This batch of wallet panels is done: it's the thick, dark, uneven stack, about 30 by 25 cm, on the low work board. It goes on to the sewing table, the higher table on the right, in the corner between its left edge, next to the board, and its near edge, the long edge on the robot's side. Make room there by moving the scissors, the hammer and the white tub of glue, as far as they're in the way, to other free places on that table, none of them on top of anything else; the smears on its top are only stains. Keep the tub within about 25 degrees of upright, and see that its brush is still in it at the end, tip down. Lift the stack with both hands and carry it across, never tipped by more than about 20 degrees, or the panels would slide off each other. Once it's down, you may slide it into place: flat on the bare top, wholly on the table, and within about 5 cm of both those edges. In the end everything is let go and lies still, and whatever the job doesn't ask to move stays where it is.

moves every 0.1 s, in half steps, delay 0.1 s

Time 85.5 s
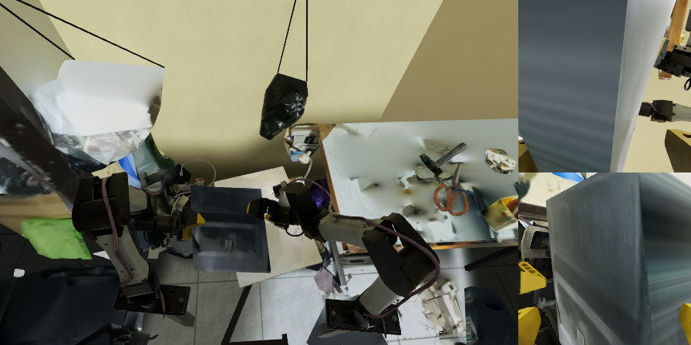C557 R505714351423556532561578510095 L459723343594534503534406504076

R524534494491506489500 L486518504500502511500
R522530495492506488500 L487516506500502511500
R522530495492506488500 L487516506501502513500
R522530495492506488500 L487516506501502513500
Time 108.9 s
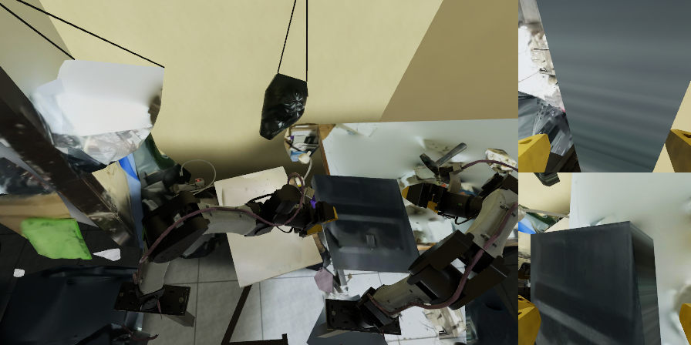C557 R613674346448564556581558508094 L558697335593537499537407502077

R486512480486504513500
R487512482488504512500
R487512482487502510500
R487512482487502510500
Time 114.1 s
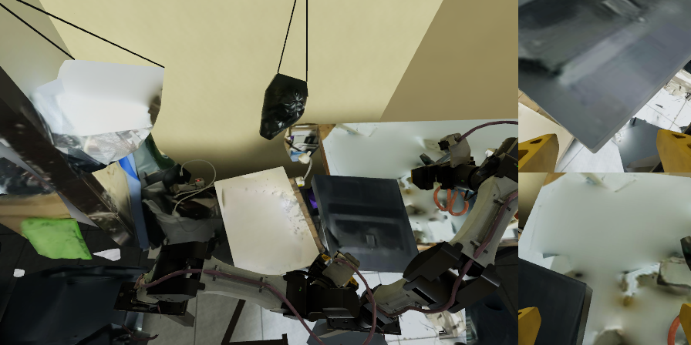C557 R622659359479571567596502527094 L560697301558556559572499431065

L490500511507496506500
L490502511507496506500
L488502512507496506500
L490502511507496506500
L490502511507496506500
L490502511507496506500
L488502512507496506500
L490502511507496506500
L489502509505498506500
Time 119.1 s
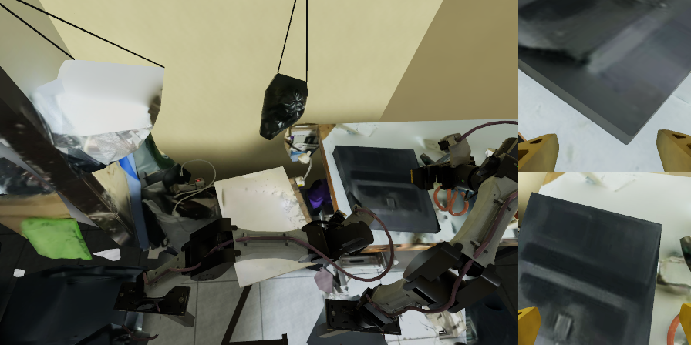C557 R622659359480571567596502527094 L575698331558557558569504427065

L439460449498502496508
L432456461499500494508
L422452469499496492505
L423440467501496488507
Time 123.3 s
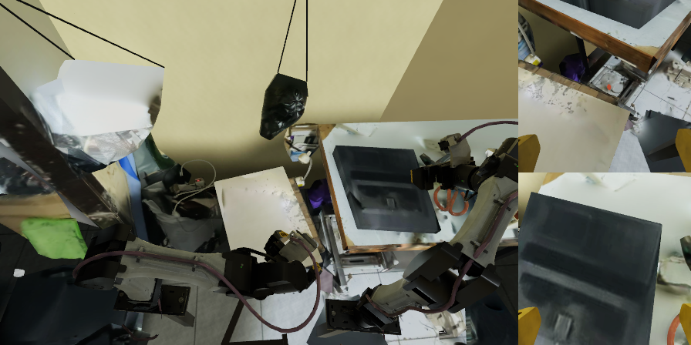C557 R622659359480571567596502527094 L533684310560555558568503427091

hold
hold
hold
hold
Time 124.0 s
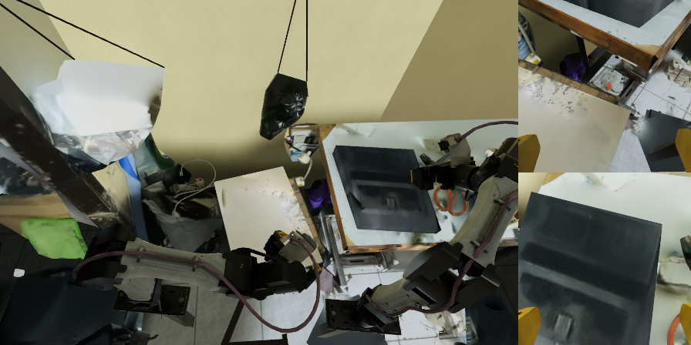C557 R622659359480571567596502527094 L533684310560555558568503427091

done
